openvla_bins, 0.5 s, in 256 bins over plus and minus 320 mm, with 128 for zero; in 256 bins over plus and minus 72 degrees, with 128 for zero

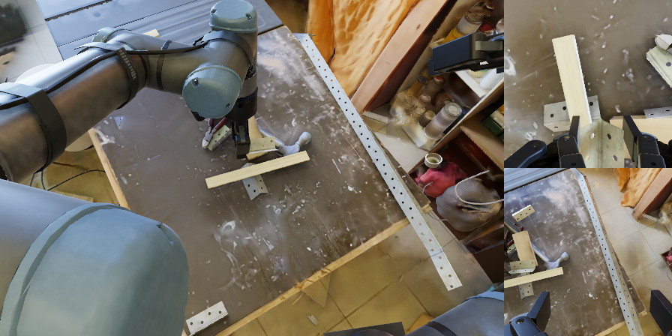R 275 -131 460, -11 -6 99, 99 -7 10, 87. L -27 -47 795, 0 61 79, -16 -78 60, 41. Camera 779, 6 -44 -90

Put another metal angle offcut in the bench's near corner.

128 128 128 128 128 128 255 128 127 125 128 128 128 0
